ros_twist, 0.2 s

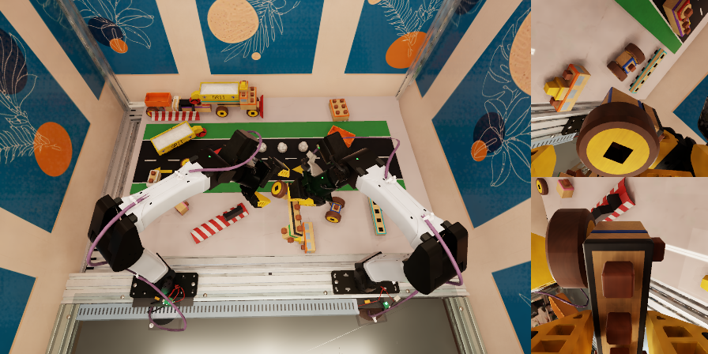R 193 -90 192, -7 68 -73, 1 -73 -68, 31. L 229 -35 200, 3 -73 -69, 56 -56 61, 84. Camera -166 -1 943, 50 -1 -87, -1 -100 0

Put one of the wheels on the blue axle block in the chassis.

right_twist: {linear: {x: 0.004, y: 0.000, z: 0.000}, angular: {x: 0.00, y: 0.00, z: 0.00}}
right_gripper: {position: 0.000}
left_twist: {linear: {x: -0.007, y: 0.055, z: 0.048}, angular: {x: 0.00, y: 0.00, z: 0.00}}
left_gripper: {position: 0.085}
